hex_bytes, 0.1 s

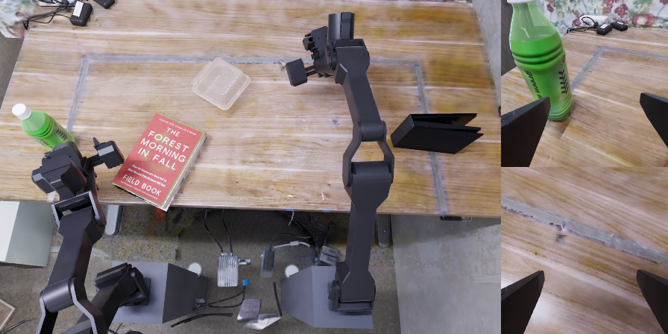R 176 781 592, -18 80 57, 93 -5 35, 85. L -413 754 327, -39 39 83, 91 2 42, 81. Camera 882, 0 94 35, 100 0 0

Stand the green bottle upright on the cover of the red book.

80080080080080080002A81373E82985B81A7C5008
